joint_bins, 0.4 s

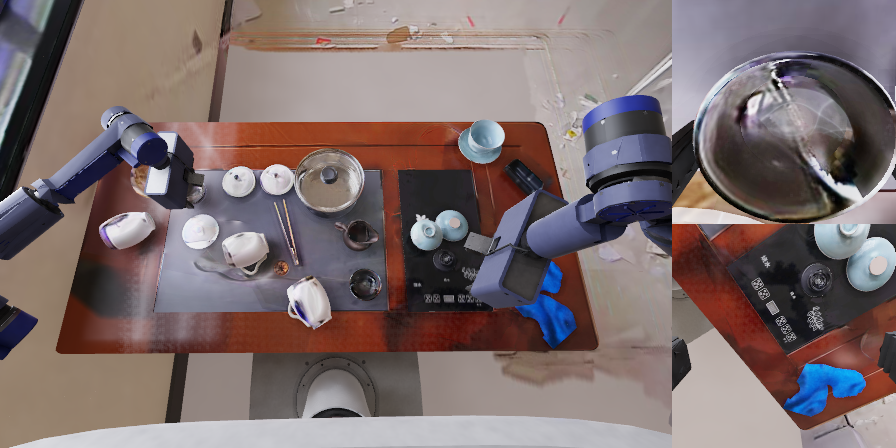R joints -35 63 39 -135 59 125 22, 276 -250 250, 1 0 -100, 86 -51 1, 82. L joints 33 69 -35 -76 -43 88 50, 520 358 37, 0 0 -100, -100 3 0, 74. Base. Head 0 72. Camera 177 1 780, 32 -1 -95, -2 -100 0

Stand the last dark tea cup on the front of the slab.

128 128 128 128 128 128 128 255 128 127 127 124 127 132 128 209 128 128 128 128 128
